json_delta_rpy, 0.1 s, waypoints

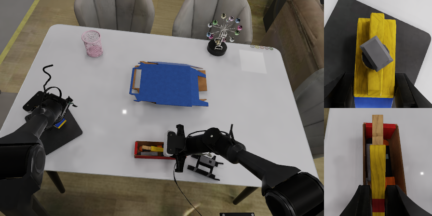R 276 -25 63, 11 61 -78, 99 -1 13, 13. L 382 403 45, 25 36 -90, 86 -50 4, 40. Camera 6 47 814, 51 -6 -86, 3 -100 9

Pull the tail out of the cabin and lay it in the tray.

{"right": {"position": {"x": -2.0, "y": 0.9, "z": -1.0}, "rotation": {"roll": 0.1, "pitch": 0.4, "yaw": 0.4}, "grip": 0.00}, "left": {"rotation": {"roll": -0.1, "pitch": 0.4, "yaw": 0.2}, "grip": 0.00}}
